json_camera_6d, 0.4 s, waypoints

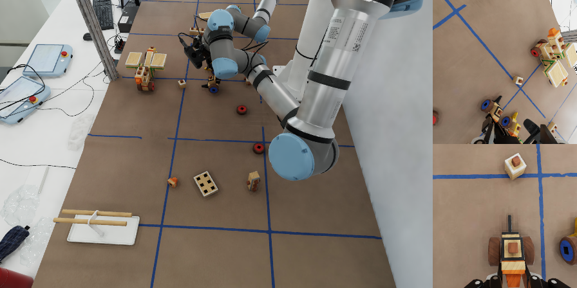R 9 -326 1372, -6 56 83, 7 -82 56, 31. L -54 -342 1125, -24 9 97, -61 -78 -8, 65. Camera 1007, 0 -58 -82
{"right": {"position": [0.009, -0.326, 1.372], "rotation": [-0.996, -0.092, -0.014, 0.068, -0.825, 0.562], "gripper": 0.031}, "left": {"position": [-0.054, -0.342, 1.125], "rotation": [-0.753, 0.614, -0.237, -0.614, -0.785, -0.080], "gripper": 0.065}}

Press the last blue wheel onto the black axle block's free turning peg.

{"right": {"position": [0.009, -0.324, 1.377], "rotation": [-0.996, -0.092, -0.013, 0.069, -0.825, 0.561], "gripper": 0.000}, "left": {"position": [-0.054, -0.342, 1.125], "rotation": [-0.753, 0.614, -0.237, -0.614, -0.785, -0.080], "gripper": 0.066}}
